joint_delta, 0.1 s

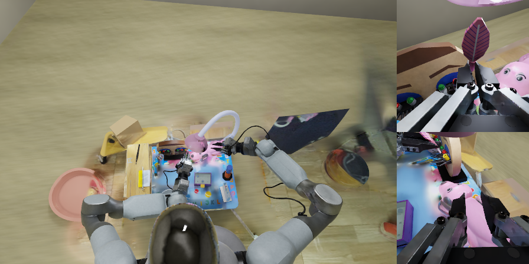R joints -3 34 -49 76 54 6 -43, 562 -132 128, 32 84 -44, 94 -34 3, 20. L joints 10 -57 72 -103 -47 -2 -70, 540 13 138, 97 -18 -17, -23 -92 -32, 7. Camera 42 -32 1288, 47 -2 -88, -7 -100 -1

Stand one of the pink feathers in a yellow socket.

R500500500500500500500501 L510504490511509491517493
